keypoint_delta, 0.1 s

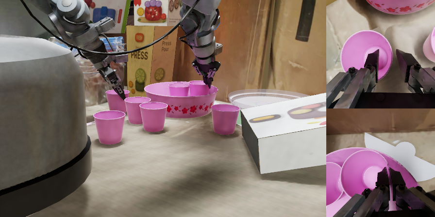R 163 209 1070, 22 81 54, 83 14 -54, 4. L -131 227 981, 39 86 34, 45 14 -88, 27. Camera 291, 0 26 96, 100 -1 0

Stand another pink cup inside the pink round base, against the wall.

R498510499503500498495499503 L501501498501501496497500504
